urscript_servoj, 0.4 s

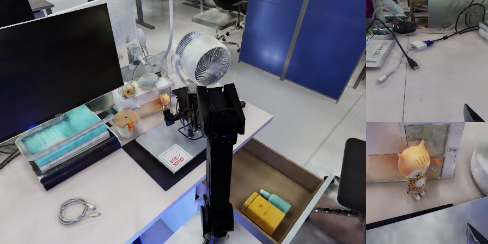R joints -36 103 50 27 -20 -8, 420 -534 304, 87 -21 -45, -24 -97 -1, 87. L joints 1 1 -1 -6 4 3, 241 283 339, 98 -9 -19, -9 -100 -1, 87. Camera -155 -34 921, 55 -51 -67, -68 -73 0
servoj([-0.6359, 1.7936, 0.8737, 0.4703, -0.3575, -0.1463]) # right
rq_move(1) # right
servoj([0.0115, 0.0236, -0.0145, -0.1055, 0.0736, 0.0479]) # left
rq_move(0) # left

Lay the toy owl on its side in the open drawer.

servoj([-0.6109, 1.8897, 0.9454, 0.5381, -0.3532, -0.1295]) # right
rq_move(0) # right
